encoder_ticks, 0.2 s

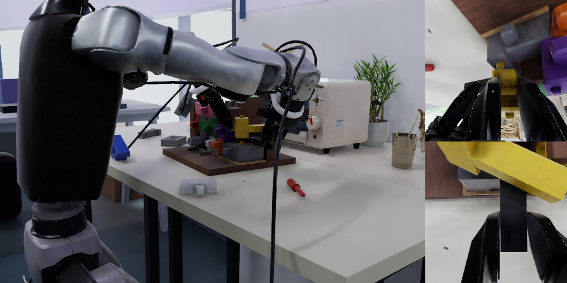R joints -78 -36 54 43 17 19 70, 370 -63 67, 6 58 -81, 99 -10 0, 22. L joints -73 34 -40 7 55 -72 -65, 320 11 95, 41 -28 -87, 55 84 -1, 14. Camera -232 -733 236, 55 81 -19, 83 -56 0
1165,1642,2662,2538,2240,2262,2848,22,1213,2432,1590,2130,2671,1228,1308,14

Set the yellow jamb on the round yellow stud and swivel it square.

1165,1642,2662,2538,2240,2262,2848,9,1211,2431,1590,2127,2671,1229,1308,0
